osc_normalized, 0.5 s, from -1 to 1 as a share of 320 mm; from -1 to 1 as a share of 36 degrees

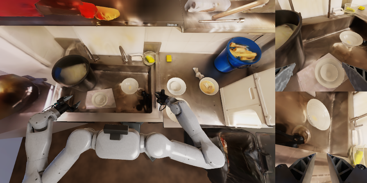R 363 -238 243, 57 55 -62, 69 10 72, 18. L 254 393 332, 74 -33 -58, -41 -91 0, 83. Camera 89 -96 1140, 30 2 -95, 6 -100 0

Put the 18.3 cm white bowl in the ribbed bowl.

[0.092, 0.300, -0.165, -0.142, 0.006, 0.232, 0.55, 0.000, 0.000, 0.000, 0.000, 0.000, 0.000, -1.00]
